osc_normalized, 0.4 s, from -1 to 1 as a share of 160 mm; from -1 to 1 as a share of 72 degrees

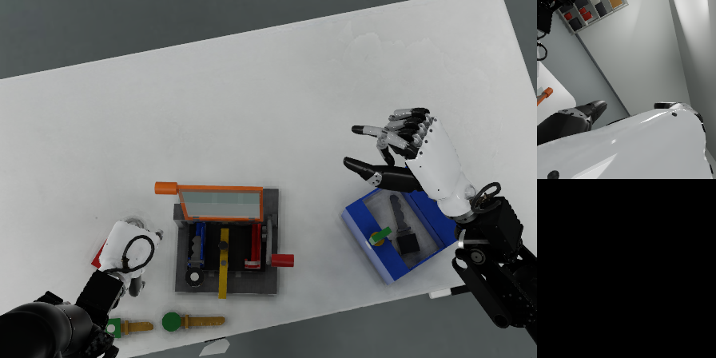R 395 -151 449, 36 93 3, 39 -18 90, 51, tips -18 110 203, -17 182 218, -32 110 174, -53 115 167, -72 125 156. L 374 185 80, -17 -15 -97, 85 -51 -7, 77, tips 28 97 189, 29 205 194, 39 126 148, 60 131 142, 81 134 135. Camera 170 16 1276, 25 -6 -97, -24 -97 0

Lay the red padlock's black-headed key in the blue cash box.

[0.000, 0.000, 0.000, 0.000, 0.000, 0.000, -0.26, 0.000, 0.000, 0.000, 0.000, 0.000, 0.000, 0.000, 0.000, 0.000, 0.000, 0.000, 0.000, 0.000, 0.000, 0.000, -0.088, -0.188, 0.067, -0.007, -0.042, -0.430, -0.96, 0.000, 0.000, 0.000, 0.000, 0.000, 0.000, 0.000, 0.000, 0.000, 0.000, 0.000, 0.000, 0.000, 0.000, 0.000]
